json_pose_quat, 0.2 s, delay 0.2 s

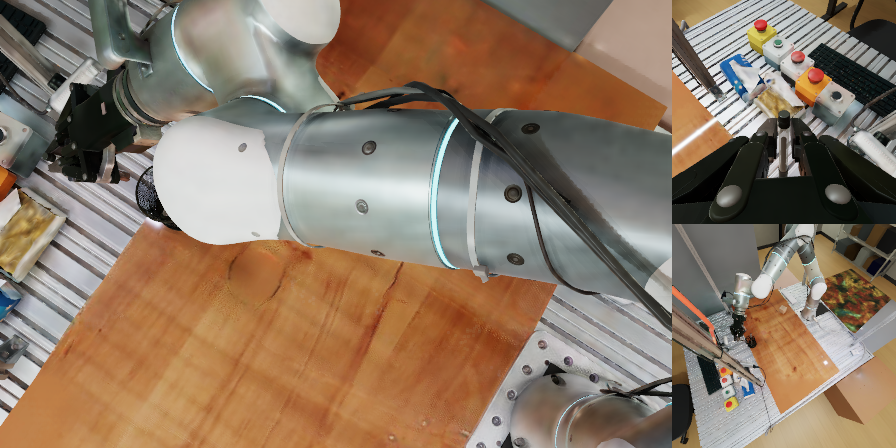R 757 84 269, 52 53 -67, 71 -70 0, 10. Camera 350 87 1069, 10 -15 -98, -84 -55 0
{"arm": {"position": [0.757, 0.084, 0.269], "rotation": [0.157, -0.842, -0.352, -0.377], "gripper": 0.010}}

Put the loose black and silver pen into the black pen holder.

{"arm": {"position": [0.749, 0.080, 0.247], "rotation": [0.159, -0.843, -0.351, -0.374], "gripper": 0.000}}
